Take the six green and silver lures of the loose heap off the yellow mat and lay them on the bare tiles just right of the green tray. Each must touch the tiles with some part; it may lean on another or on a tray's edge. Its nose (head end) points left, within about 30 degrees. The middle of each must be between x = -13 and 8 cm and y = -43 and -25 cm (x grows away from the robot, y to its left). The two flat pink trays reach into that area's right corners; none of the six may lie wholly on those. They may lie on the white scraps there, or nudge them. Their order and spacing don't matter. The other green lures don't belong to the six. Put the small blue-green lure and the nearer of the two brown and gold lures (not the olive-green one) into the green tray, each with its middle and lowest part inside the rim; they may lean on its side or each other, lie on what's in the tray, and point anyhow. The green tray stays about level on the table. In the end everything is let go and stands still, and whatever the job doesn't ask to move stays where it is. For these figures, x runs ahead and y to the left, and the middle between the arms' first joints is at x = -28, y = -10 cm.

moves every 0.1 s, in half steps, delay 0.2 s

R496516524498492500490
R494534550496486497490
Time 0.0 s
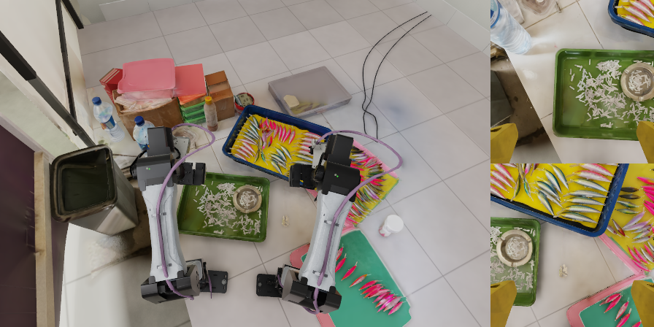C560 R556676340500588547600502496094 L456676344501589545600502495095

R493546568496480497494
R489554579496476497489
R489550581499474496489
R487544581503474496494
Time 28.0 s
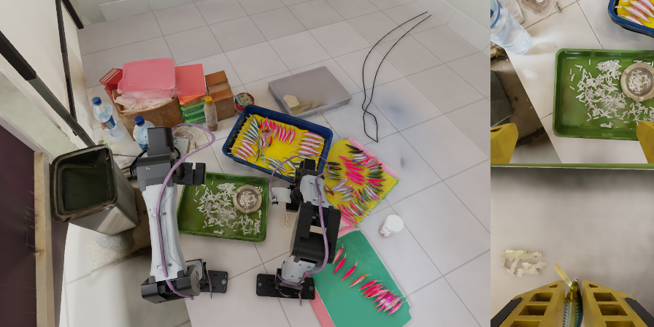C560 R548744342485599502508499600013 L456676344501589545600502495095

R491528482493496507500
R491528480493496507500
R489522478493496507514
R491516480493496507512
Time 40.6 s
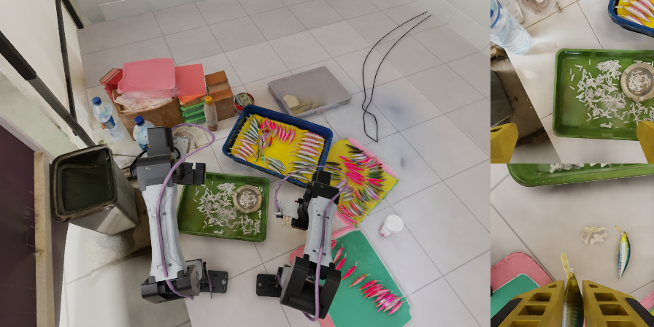C560 R548724319483598502517501598014 L456676344501589545600502495095

R499562508501490504500
R500560512501494504500
R497566506499496506500
R497554504497498506500
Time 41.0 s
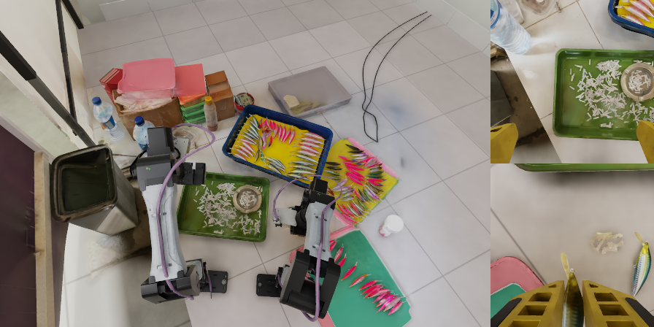C560 R548734318482598501511501599014 L456676344501589545600502495095

R497544506
R495538505497500506500
R494538499495500507500
R492536497495502507500
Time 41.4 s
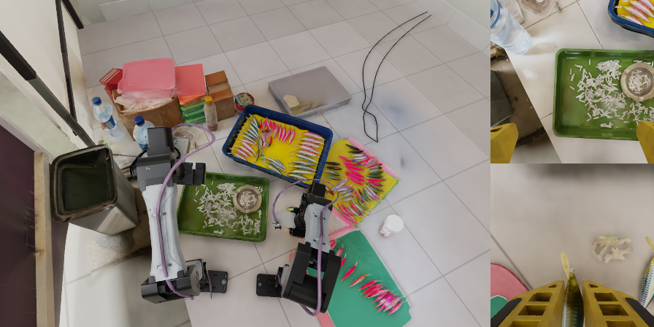C560 R549741318483598502509500600014 L456676344501589545600502495094

R493532495495502507500
R493532495495502507500
R493532495493502507500
R491532494493500507500
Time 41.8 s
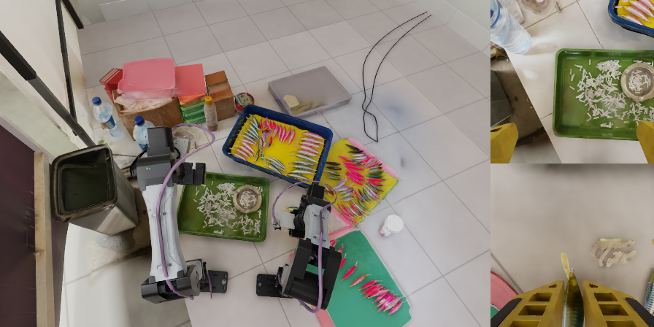C560 R549744319483599503509499600014 L456676344501589545600502495094

R491526492493500507514
R491520492493500507508
R489518490493502507500
R489516490492502509500
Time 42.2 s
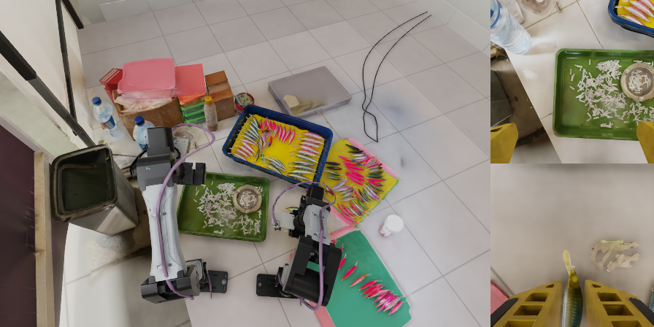C560 R549746319483599503509498600022 L456676344501589545600502495094

R490516488490502509500
R490516488490502509500
R489512490493500507500
R493506493495500505500
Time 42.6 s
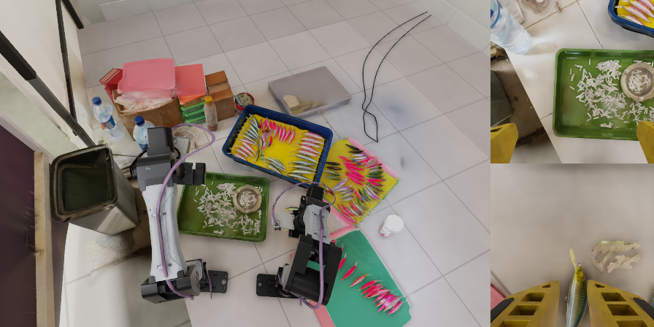C560 R549747319483598502509499600023 L456676344501589545600502495094

R494502497
hold
hold
hold
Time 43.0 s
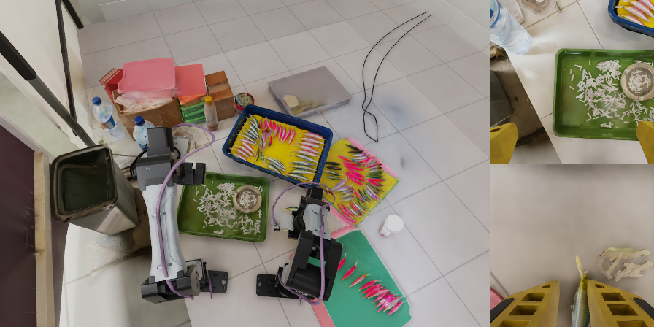C560 R548748318480598500509502600023 L456676344501589545600502495094

hold
R500466500
R500430500500502500500
R497392520502506498500
R490366535504510499500
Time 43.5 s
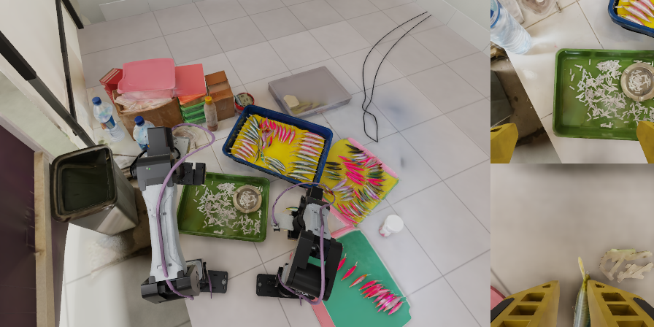C560 R548747318479598499509503600022 L456676344501589545600502495094

R479376555500516500500
R469394568494522501500
R466430569490524500500
R470456570490524500500
